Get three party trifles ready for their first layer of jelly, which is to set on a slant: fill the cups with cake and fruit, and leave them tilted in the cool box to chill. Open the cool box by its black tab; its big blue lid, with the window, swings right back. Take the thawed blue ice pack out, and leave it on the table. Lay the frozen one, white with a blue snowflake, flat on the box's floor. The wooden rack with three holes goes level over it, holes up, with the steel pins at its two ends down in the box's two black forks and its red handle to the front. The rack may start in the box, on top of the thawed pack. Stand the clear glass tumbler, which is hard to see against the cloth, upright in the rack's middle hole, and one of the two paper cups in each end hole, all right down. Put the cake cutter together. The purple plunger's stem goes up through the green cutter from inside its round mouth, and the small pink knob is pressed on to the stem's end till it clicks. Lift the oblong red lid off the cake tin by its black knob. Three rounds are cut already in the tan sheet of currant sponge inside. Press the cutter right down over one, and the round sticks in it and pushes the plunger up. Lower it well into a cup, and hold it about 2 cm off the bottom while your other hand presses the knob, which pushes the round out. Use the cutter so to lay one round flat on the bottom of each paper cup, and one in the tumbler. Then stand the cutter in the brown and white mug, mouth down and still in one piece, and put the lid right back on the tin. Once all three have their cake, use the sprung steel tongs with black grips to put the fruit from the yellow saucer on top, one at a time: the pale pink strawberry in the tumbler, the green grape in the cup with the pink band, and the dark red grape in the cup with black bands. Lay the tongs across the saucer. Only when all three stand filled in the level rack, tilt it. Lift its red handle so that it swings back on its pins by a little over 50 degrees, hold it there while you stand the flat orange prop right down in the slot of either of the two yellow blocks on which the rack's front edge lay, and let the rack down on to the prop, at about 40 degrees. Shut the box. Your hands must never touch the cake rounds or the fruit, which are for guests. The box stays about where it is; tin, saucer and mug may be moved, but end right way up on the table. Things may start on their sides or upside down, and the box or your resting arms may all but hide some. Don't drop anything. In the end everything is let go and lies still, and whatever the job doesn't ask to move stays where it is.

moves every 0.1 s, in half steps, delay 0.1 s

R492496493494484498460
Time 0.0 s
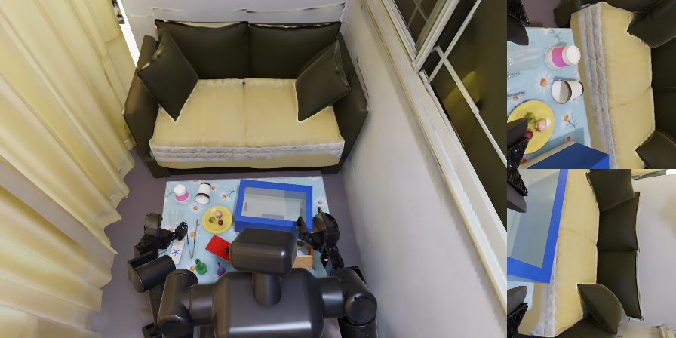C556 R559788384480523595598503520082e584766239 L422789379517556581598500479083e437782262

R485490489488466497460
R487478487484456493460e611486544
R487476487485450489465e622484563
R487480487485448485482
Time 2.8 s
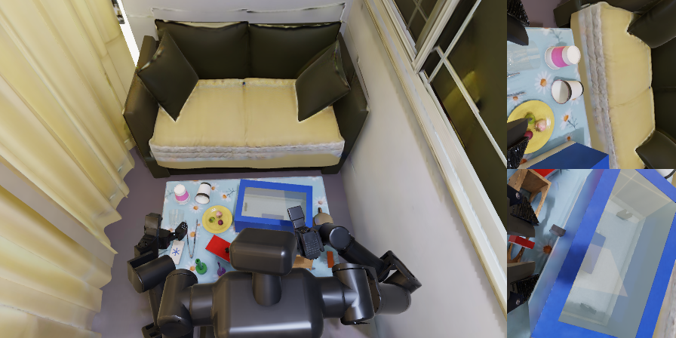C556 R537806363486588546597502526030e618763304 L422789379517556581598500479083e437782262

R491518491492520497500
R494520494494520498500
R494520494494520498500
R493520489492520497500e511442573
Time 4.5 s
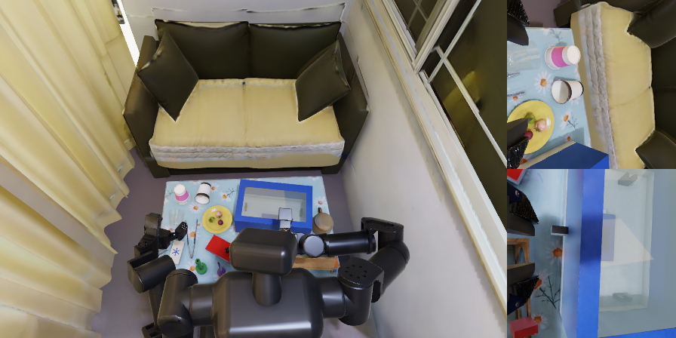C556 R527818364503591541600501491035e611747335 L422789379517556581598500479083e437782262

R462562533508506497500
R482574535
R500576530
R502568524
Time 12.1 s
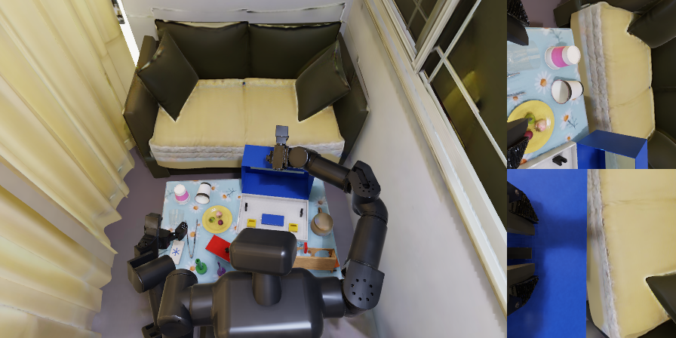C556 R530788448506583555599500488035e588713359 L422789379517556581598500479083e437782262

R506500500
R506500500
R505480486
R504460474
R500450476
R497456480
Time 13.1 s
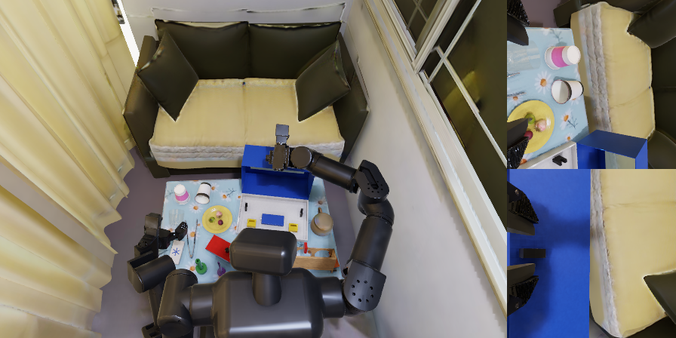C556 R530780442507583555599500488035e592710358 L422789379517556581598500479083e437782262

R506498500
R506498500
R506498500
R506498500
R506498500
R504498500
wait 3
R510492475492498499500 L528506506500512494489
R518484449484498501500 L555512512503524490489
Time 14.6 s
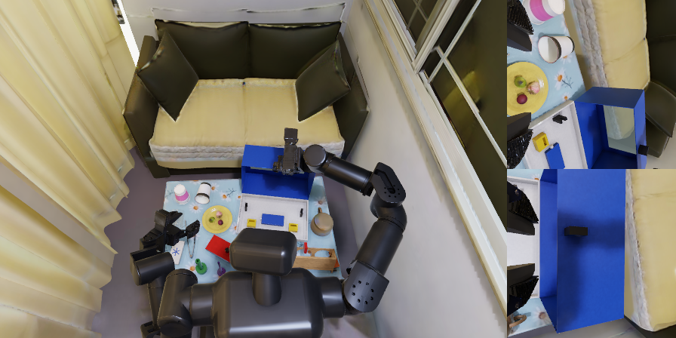C556 R538777420504594535599500488035e604708352 L445794383551549570584491446072e432782266

R539522378468496502500 L625542525502560498500
R538532380468494502500 L626546527502560504500
R538550380468496502500 L624550527499558510500
R538562382468496502500 L622550529501558514500
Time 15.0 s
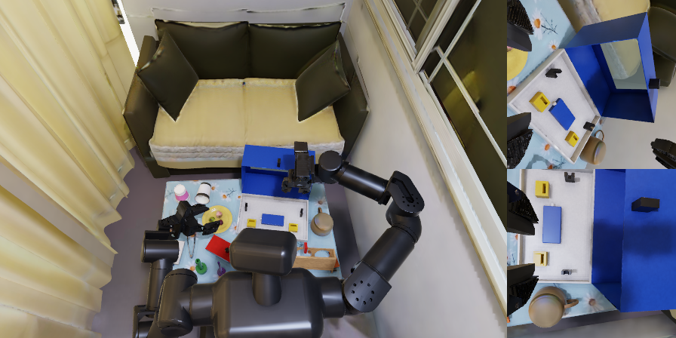C556 R546783396502599513600499490035e614709344 L469803388574550544555492417072e422780279

R536572384468496502500 L620556527501556520500
R536578388470498502500 L618560526500552524500
R531582396472498504500 L616562526500548530500
R529582400472498504500 L614564528502546532500
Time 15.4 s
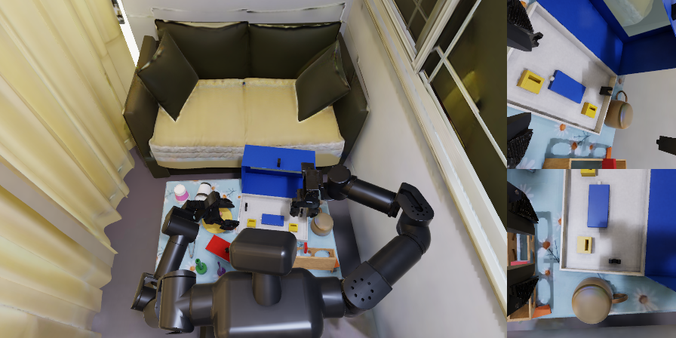C556 R552795378500600495600499492035e620714338 L489814392577561519526497404072e421778299

R526572420478498500500 L612564526502544534500
R523564433482498501500 L604564525501538536500
R513548451488498501500 L589552522502530532500
R513538465490500499500 L575544519502524528500
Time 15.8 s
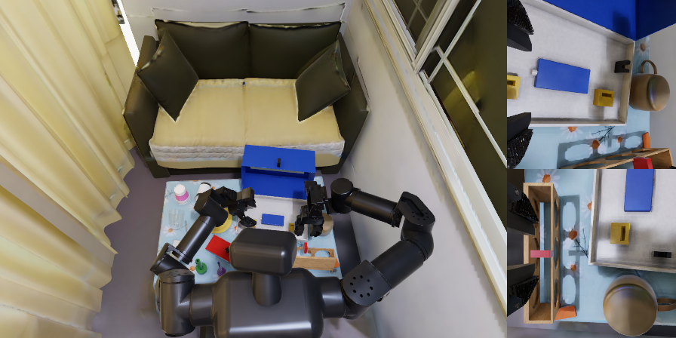C556 R557809362499598480600500494035e623719334 L512829397561579499497501400072e434773323

R505520482 L551534514500516522500
R504510494 L537522509501512516500
R502504502e498488504 L516512507501506508500e514480527
R502504502e498488504 L506502502e499486516
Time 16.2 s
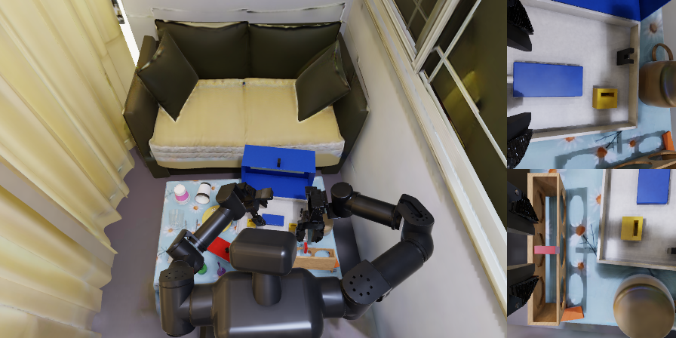C556 R558812359499598478600500494035e624720334 L520834399552585494488500401072e443769331

R504500504 L496500502
hold
hold
hold
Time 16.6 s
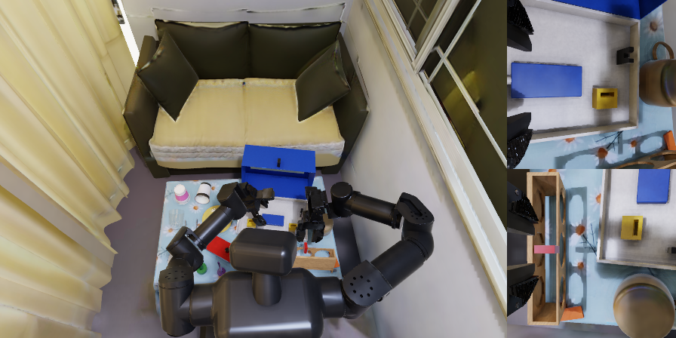C556 R558811359499598478600499494035e623719334 L520834399551586494488500401072e444768333

hold
L512520501
L524540502
L530554494
L530554494
L523544494e523490514
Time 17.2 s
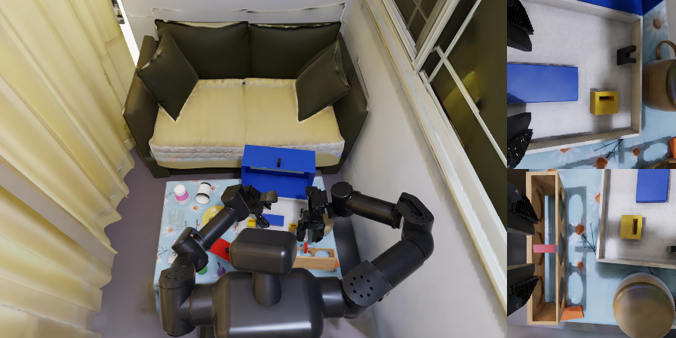C556 R558811360499598478600499494035e623718334 L525843399551586495488501401072e448767334

L519532493e515486515
L504516500500502502465
L500506500498502502465
L500500500500500500470
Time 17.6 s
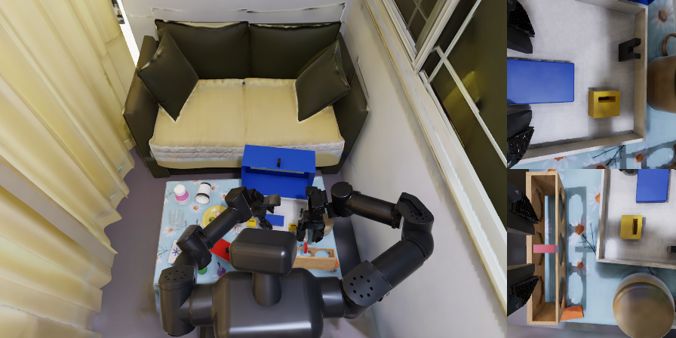C556 R558811360499598478600499494035e623719334 L527847399551586494488500401052e451766335

L502500500500500500485
L500502498500500500486
L500502498500500500485
hold
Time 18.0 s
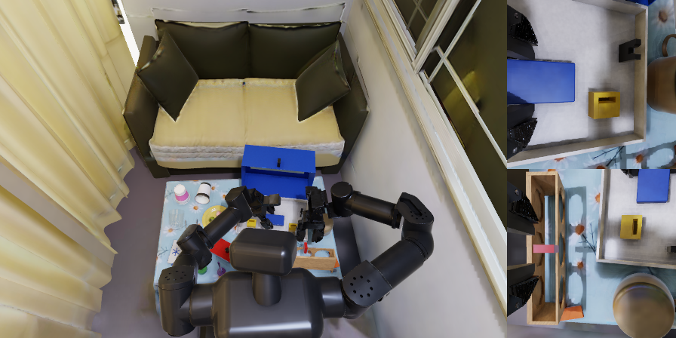C556 R558811360499598478600499494035e623719334 L527847399551586494488500401052e451766335

hold
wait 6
L500474500
L500450500
L490430505500498500490
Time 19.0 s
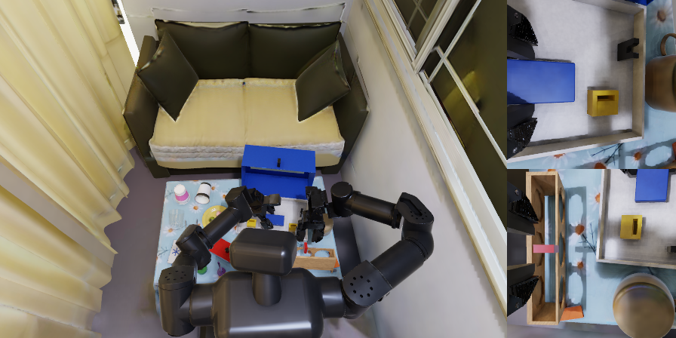C556 R558811360499598478600499494035e623719334 L527843398551586494488500401052e448766335

L475424510500494500490
L434444525502484500490
L402468531502476498490e421494488
L379486536500468500490e419498480
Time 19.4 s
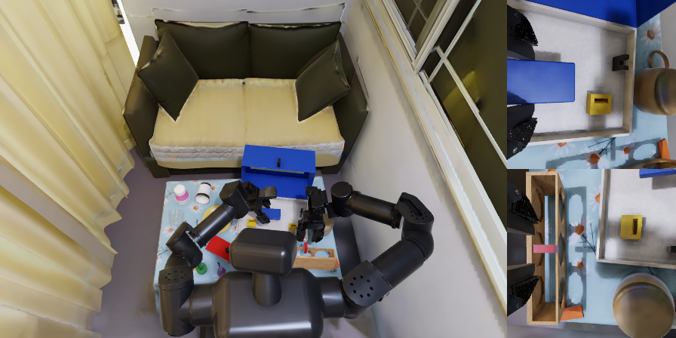C556 R558811360499598478600499494035e623719334 L519832401551586498496500400052e441765334

L379486538500464500490
L389484544500458500490
L386488550498454500490
L394492557500450498490
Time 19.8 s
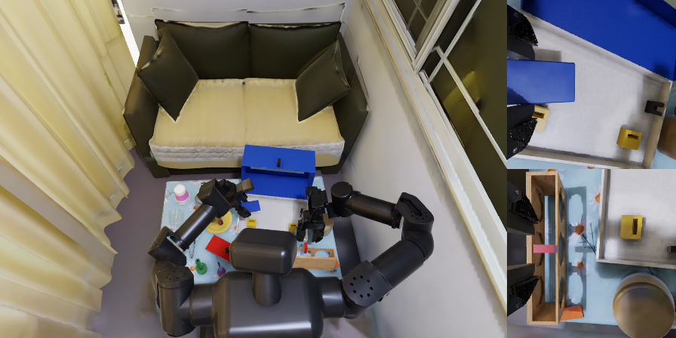C556 R558811360499598478600499494035e623719334 L492830411549586514527500404052e428766330

L395498561500446498490
L414510560500446498490
L425516563500444498490
L448526560498444498490
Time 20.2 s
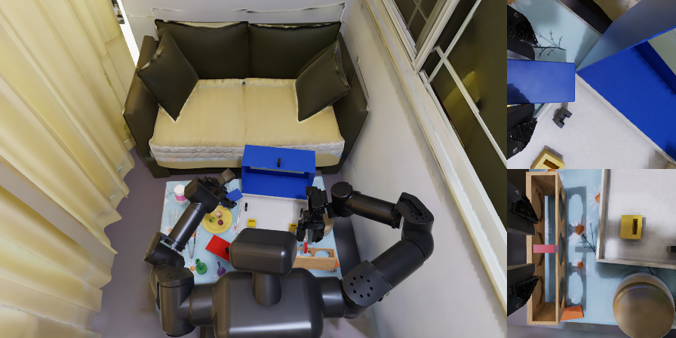C556 R558811360499598478600499494035e623719334 L473831424539586532561502421052e429767329

L462530561498444498490
L498534558498450498490
L524534558500454498490
L530542536500472496490
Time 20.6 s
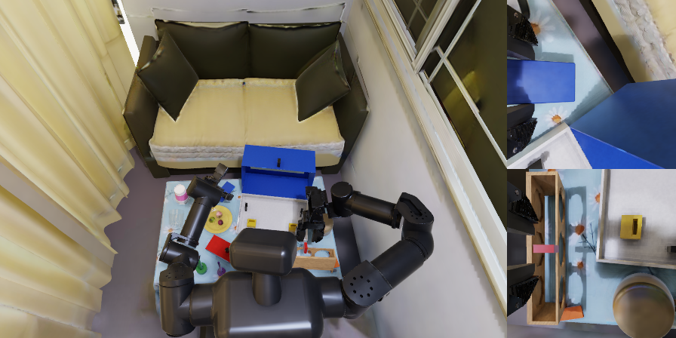C556 R558811360499598478600499494035e623719334 L470839437524586544586502449052e441768332

L521550518498488496490
L502548506e499488514
L506534502e491488511
L498514504
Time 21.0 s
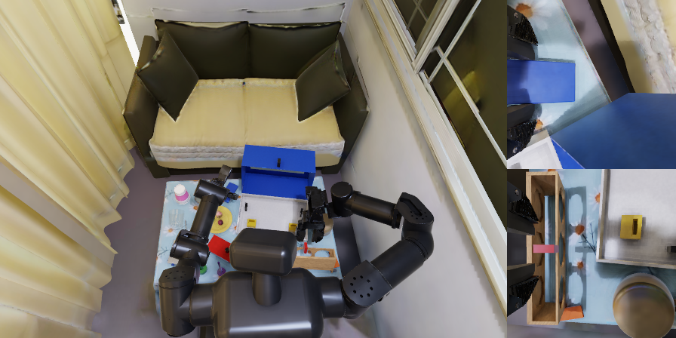C556 R558811360499598478600499494035e623719334 L472848439523586545589500454052e448766335

L500504502
L502498502
L502498502
L502498502
L502498502
L502498502
L502498502
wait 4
L502500500500500500514
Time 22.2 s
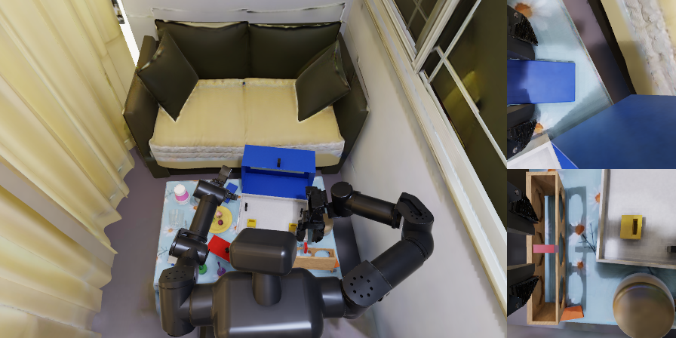C556 R558811360499598478600499494035e623719334 L472848439523586545589500454052e447765336

L502500500500500500514
L500500500500500500512
L500500500500500500506
hold
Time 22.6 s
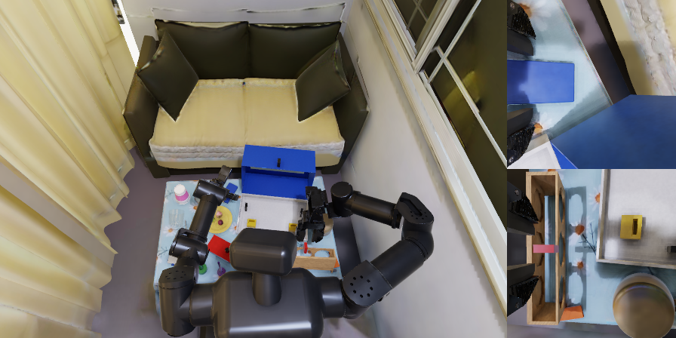C556 R558811360499598478600499494035e623719334 L472848439523586545589500454065e447765336

hold
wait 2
L497476490
L491450481
L482426469500500498507
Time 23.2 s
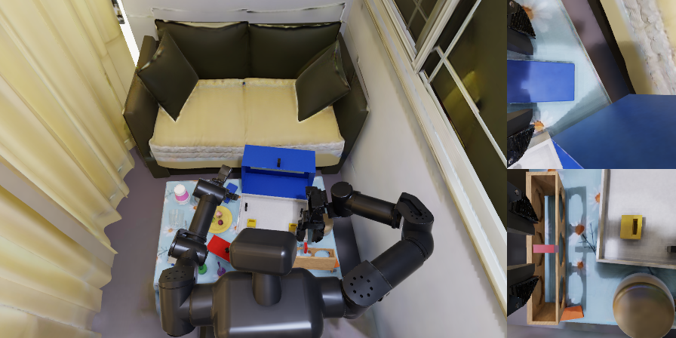C556 R558811360499598478600499494035e623719334 L472845438523586545589500454065e445766334

L473416454500498496507
L455426433501496488506e424528443
L442440414499494482500e417530426
L423460398499490484500
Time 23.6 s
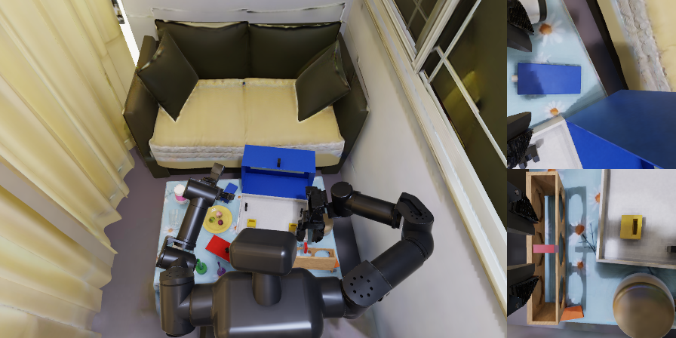C556 R558811360499598478600499494035e623719334 L464827425529584545589493455072e433772323

L427462395499488484500
L424474390499486488500
L422478390501484490500
L422492386498484494500
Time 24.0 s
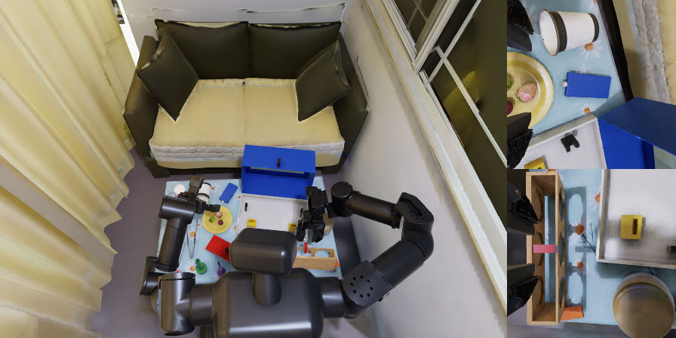C556 R558811360499598478600499494035e623719334 L450820405533581549592485463072e422777304

L418500384498484498500
L416510386498482502500
L418518384496482506500
L422530384495484510500
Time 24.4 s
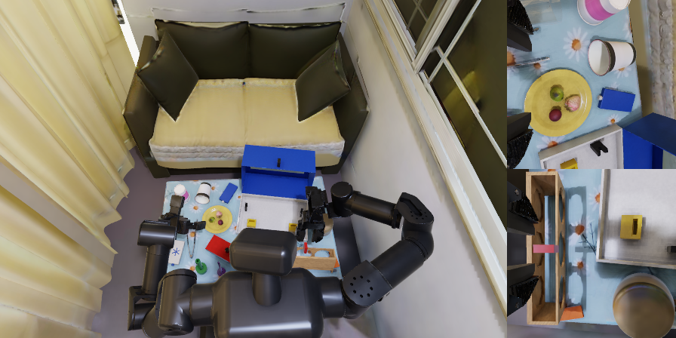C556 R558811360499598478600499494035e623719334 L437820386529581552595484472072e417778283

L424534386497486512500
L426544391495488514500e497466373
L429550395495488516500e498458384
L440548412495492514500
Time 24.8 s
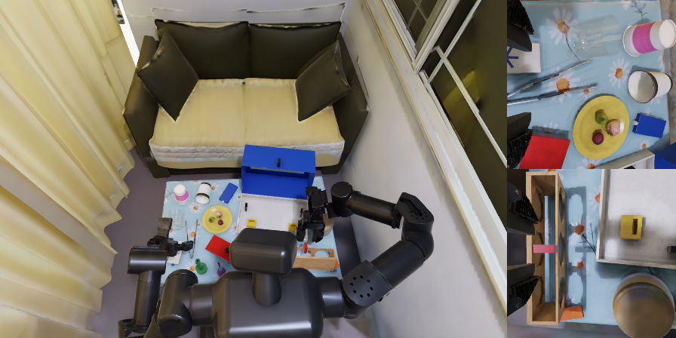C556 R558811360499598478600499494035e623719334 L422827366517583553598492480072e417774260

L453546423493494512500
L466534445495496510500
L475528458495496508500
L484514477
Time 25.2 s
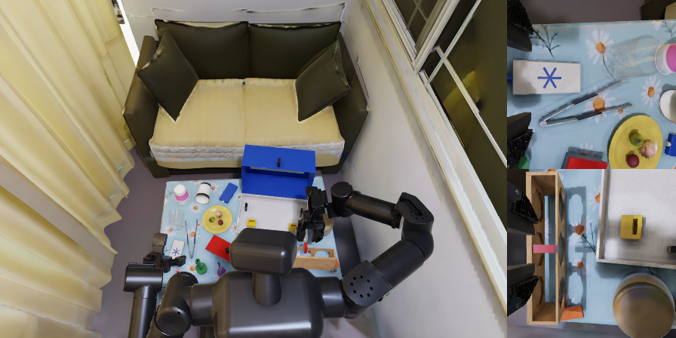C556 R558811360499598478600499494035e623719334 L414835353509586551599499484072e418768247

L491506489
L494500498
L496500498
L496500498
L496500498
L496500498
L496500498
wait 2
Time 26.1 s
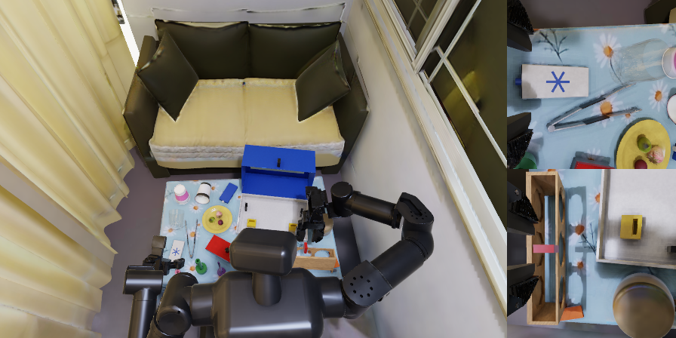C556 R558811360499598478600499494035e623719334 L413835352508586550599500485072e418768246

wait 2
L501520510
L502540522
L508554531
L510554535
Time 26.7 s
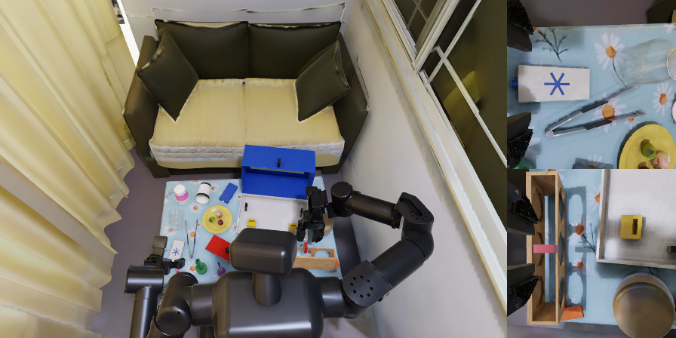C556 R558811360499598478600499494035e623719334 L413842355507586550599501485072e418769248

L508542529
L508530523
L503514514502500500465
L504506506502500500465
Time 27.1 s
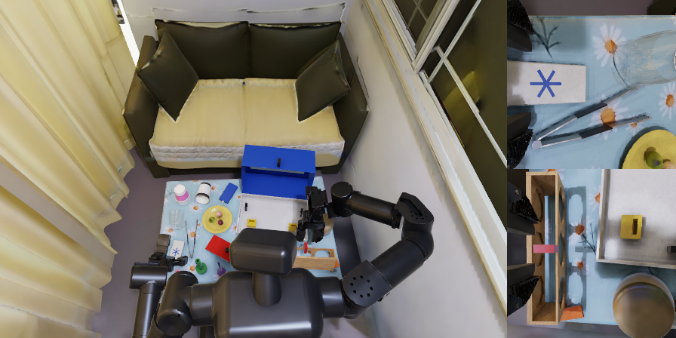C556 R558811360499598478600499494035e623719334 L413848359507586550599500485070e419772252

L502502502500502500470
L502502500500502500485
L502502500500500500486
L504502500500500498486
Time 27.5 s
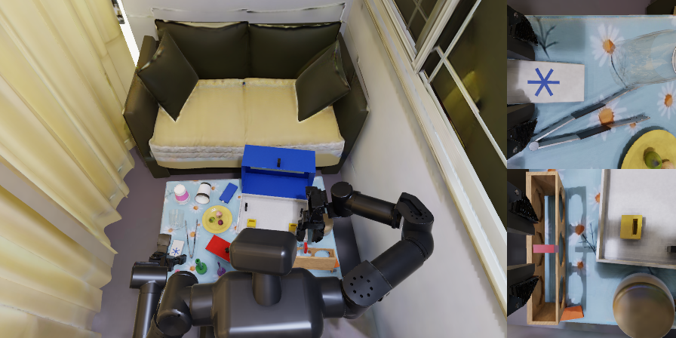C556 R558811360499598478600499494035e623719334 L413848359507586551599501485052e419772252

L504502500
L504502500
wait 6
L502476498
L502450498
L511426511502504498490
L525420516504508494490
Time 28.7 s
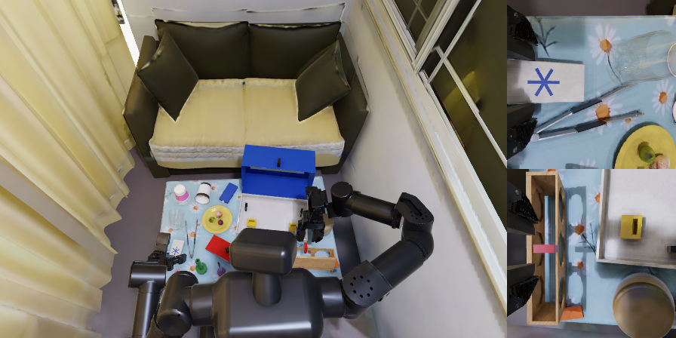C556 R558811360499598478600499494035e623718334 L415841358509586550599499484052e417771252

L562424532509518483490
L589432542512526475490
L605444547514532475490
L611450550514534475490
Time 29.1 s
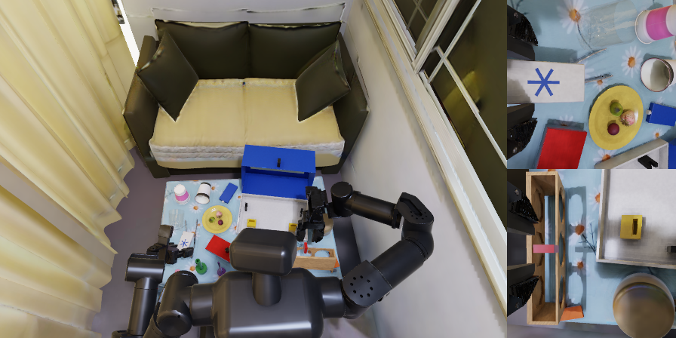C556 R558811360499598478600499494035e623718334 L429829364527581552595487471052e414771256

L617460548512538477490
L615466548513542481490
L617474546513546487490
L619480546513548489490
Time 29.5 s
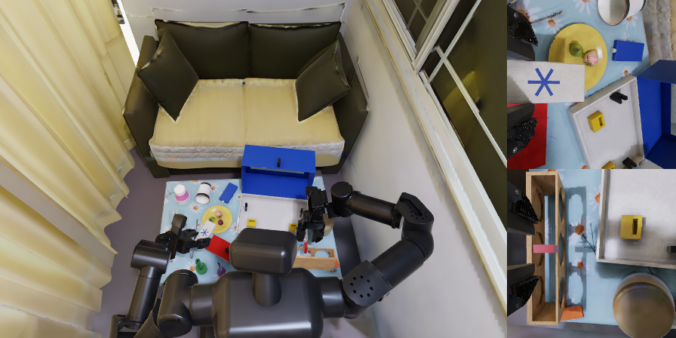C556 R558811360499598478600499494035e623718334 L455821373556569545577476441052e409771268

L621486549513550493490
L619492548512550499490
L619498546512552505490
L621502549514554507490
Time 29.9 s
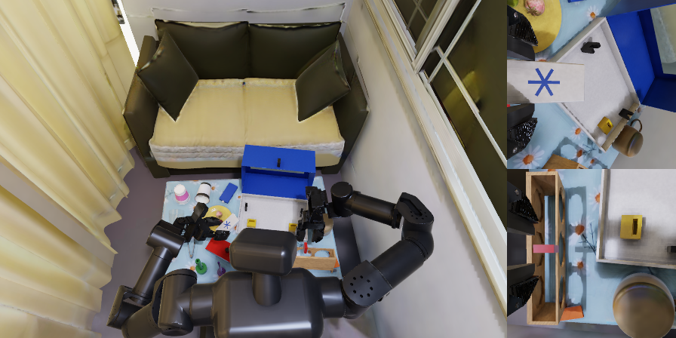C556 R558811360499598478600499494035e623718334 L475820381570565530555479419052e406771286

L619510548513554513490
L619516548513552517490
L619522548514552523490
L617526546514550527490
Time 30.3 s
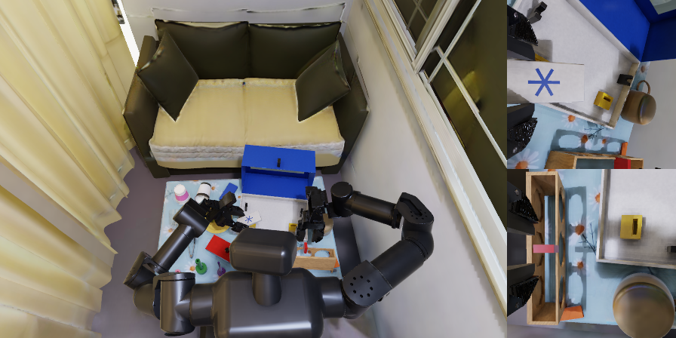C556 R558811360499598478600499494035e623718334 L498824389571570509524489404052e415770311

L609532544512546529490
L599536543512540531490
L572546533510530525490
L552550524509522519490
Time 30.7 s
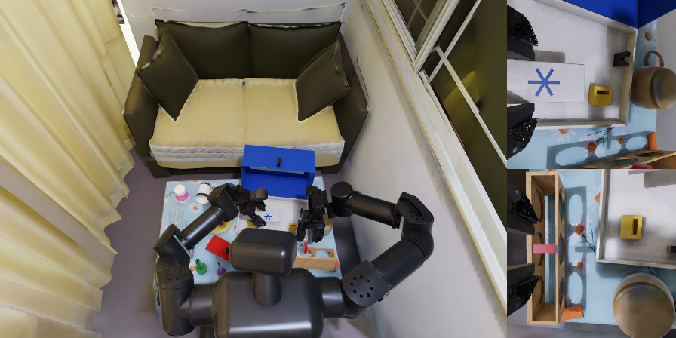C556 R558811360499598478600499494035e623718334 L519831396557582496495498400052e433765332

L521560512503510510490
L512560505502504504490
L498552504
L500544498
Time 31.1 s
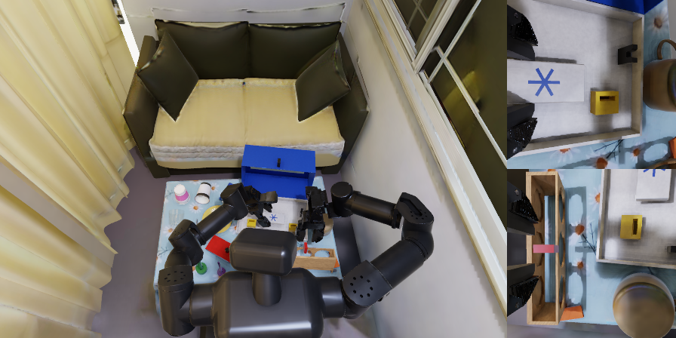C556 R558811360499598478600499494035e623718334 L523844399551586494489500401052e444764337

L502522498
L500508498
L500504498
L500504498
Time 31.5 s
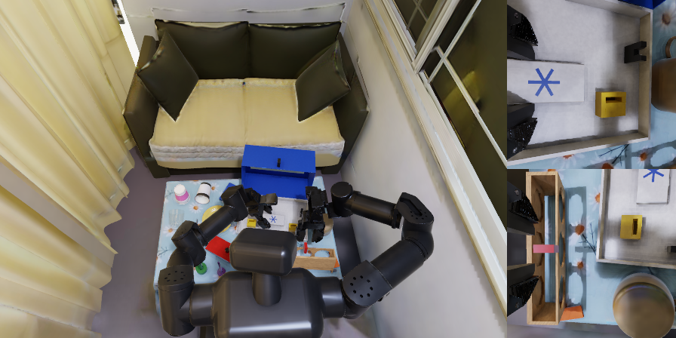C556 R558811360499598478600499494035e623718334 L524846399551586494488500401052e446764337

L500504498
L498504498
L498504498
L498504498
L498504498
L498504498
L498504498
L498504498
L498504498
L498504498500500500514
L498504498500500500514
L498502498500500500512
L502496502500500500506
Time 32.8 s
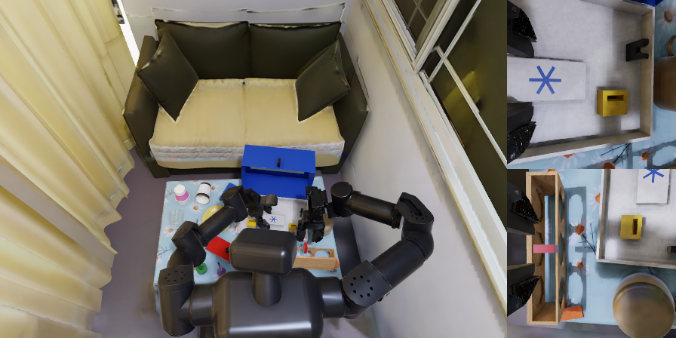C556 R558811360499598478600499494035e623718334 L523847398551586494488500401063e446764337

L502496502
L502496502
L502496502
L502496502
R499524492 L492468503
R497546486 L482442505
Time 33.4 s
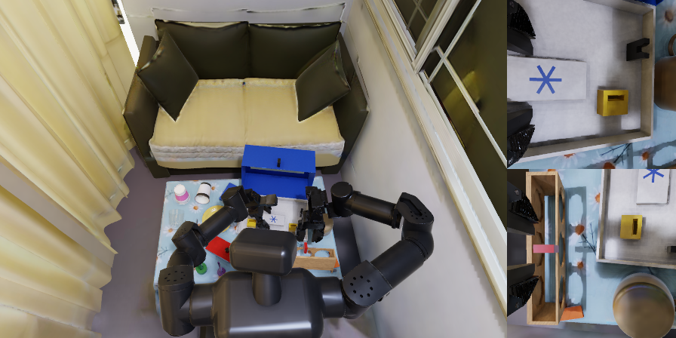C556 R558813360499598479600500494035e623719335 L523846398550586493488499401065e444764336

R500560478 L469412510500500496500
R501562480 L461398511500498494500
R503552484 L436402498494490475500
R501540486 L415412478485484457500
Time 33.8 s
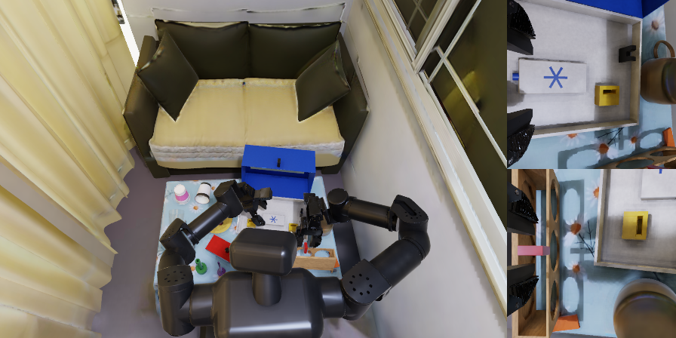C556 R557824357499598479600500494035e622723335 L516828397557582492489498401065e432763333

R503522492498502500465 L390428468479476450500
R502510496498500500465 L392428464482474449500
R502504500500500500473 L390428464487472453500
R502502498500500500489e502508494 L386434462491470457500
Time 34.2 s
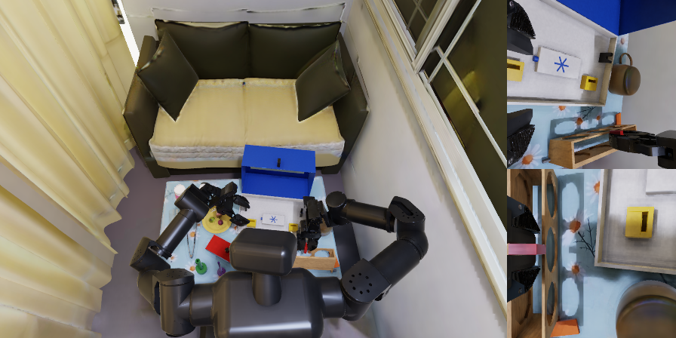C556 R557826356499598478600500494012e622724335 L497815391580559494502487401065e414765319

R502502498500500500489 L386436462495468464500
R500502498500502500489 L383442460498466468500
L385446460502466476500
L387454460503466480500
